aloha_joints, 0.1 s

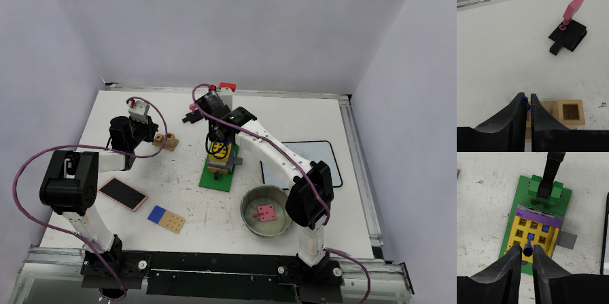R joints 43 112 108 -50 23 31, 383 -9 202, 67 10 -74, 11 -99 -4, 9. L joints -2 104 47 40 16 4, 486 246 109, 92 -30 -27, -31 -95 0, 4. Camera -152 -48 935, 54 1 -84, 3 -100 1
[-0.032, 1.819, 0.825, 0.694, 0.277, 0.074, 0.04, 0.751, 1.947, 1.889, -0.879, 0.404, 0.539, 0.10]

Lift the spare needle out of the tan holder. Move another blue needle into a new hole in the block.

[-0.032, 1.819, 0.825, 0.695, 0.277, 0.074, 0.00, 0.724, 2.021, 1.965, -0.923, 0.412, 0.519, 0.00]
